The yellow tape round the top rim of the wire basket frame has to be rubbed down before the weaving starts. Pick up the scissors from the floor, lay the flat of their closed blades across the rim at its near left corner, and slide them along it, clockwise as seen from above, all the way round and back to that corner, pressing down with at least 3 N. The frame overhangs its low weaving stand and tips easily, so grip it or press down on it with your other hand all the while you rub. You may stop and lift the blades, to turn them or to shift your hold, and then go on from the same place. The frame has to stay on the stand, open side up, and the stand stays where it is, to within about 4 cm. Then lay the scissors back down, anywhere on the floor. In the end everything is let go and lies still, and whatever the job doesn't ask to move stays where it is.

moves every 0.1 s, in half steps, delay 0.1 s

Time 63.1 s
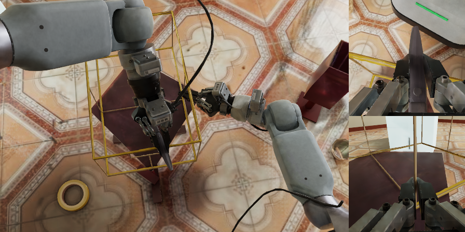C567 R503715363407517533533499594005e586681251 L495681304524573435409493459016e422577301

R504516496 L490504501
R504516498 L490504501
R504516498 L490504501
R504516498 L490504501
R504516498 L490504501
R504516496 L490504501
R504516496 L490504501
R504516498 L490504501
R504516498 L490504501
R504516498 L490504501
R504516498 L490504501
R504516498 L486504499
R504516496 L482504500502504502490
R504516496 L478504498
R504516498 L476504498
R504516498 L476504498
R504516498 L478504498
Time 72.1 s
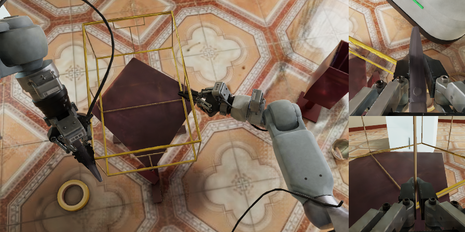C567 R503715363407518533533499594005e586681251 L454678296533576445421490439016e386572274

R504516496 L461444532504466496490
R504516496 L447474537504458496490e454500432
R504516498 L453496540505460494490e465502445
R504516498 L451510538503460494490
R504516496 L453512540503460494490
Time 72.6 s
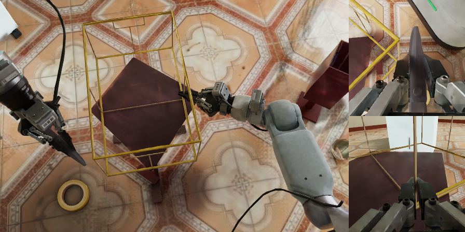C567 R503715363407518533533499594005e586681251 L441675304551576460445493417016e378572261

R504516496 L453512540506460495490
R504516498 L453512540506460495490e478508458
R504516498 L455510542506462495490e485502461
R504516496 L451512540506462495490
R504516496 L451512542506460495490
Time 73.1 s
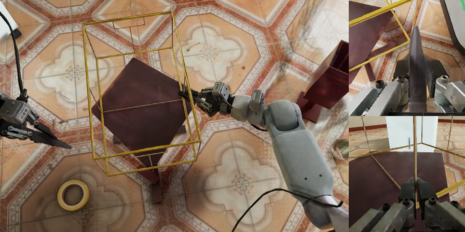C567 R503715363407518533533499594005e586681251 L429680312563575482477497403016e370577250

R504516498 L451512540506460495490
R504516498 L453514542506460495490
R504516498 L453520542506460495490
R504516496 L467536537506468495490
R504516496 L481550532504476498490
